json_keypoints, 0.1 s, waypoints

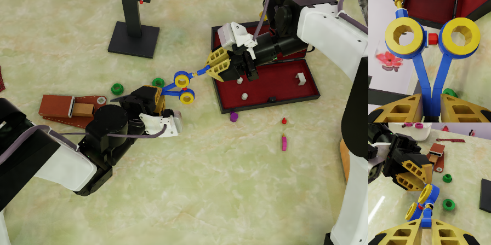R 392 -80 139, -13 90 -42, 97 20 11, 7. L 364 32 76, 82 -52 -22, -40 -26 -88, 16. Camera 2 3 707, 42 -4 -91, -2 -100 4
{"right": {"points": [407.7, -188.2, 189.5, 378.5, -83.1, 137.7, 405.1, -77.7, 140.7]}, "left": {"points": [265.1, 94.1, 102.8, 356.8, 27.1, 59.9, 371.4, 36.4, 91.9]}}

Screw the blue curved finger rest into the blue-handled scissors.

{"right": {"points": [405.8, -182.1, 185.8, 381.2, -76.1, 134.3, 400.6, -72.2, 137.0]}, "left": {"points": [264.8, 95.0, 101.7, 359.4, 29.5, 66.3, 367.4, 34.7, 83.9]}}
